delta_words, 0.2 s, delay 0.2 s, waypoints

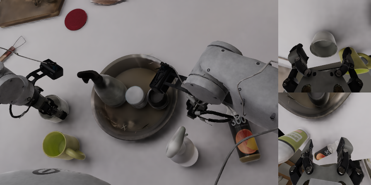R -44 763 212, -21 98 5, 50 6 86, 81. L -511 808 246, 0 100 1, 82 0 -57, 116. Camera 859, -25 92 31, 97 26 0

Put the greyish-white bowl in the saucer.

R right 25 down 6 near 10 tipnear 2 cw 8 tipright 2 open 1 L down 7 near 1 tipaway 0 close 39
